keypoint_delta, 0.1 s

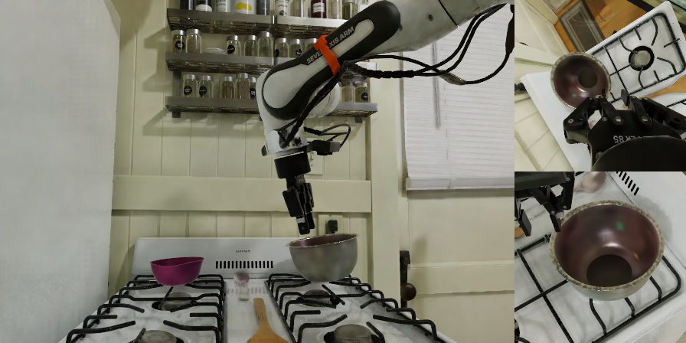R 109 54 739, 23 97 7, -38 16 -91, 40. Camera 209, 0 -9 100, 100 0 0

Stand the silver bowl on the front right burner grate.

R512501495500500501504500509
